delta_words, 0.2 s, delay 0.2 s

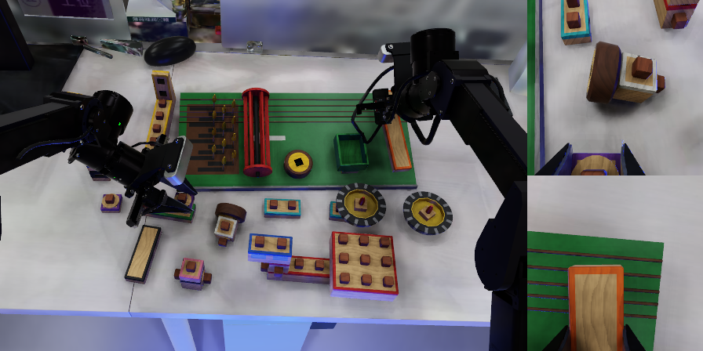R 262 615 584, -5 82 58, 99 -3 13, 31. L -97 653 403, 77 63 -12, -16 1 -99, 30. Camera 701, 4 82 57, 100 -4 0

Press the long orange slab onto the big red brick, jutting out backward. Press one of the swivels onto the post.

R right 0 close 31 L down 5 near 1 tipaway 0 close 30
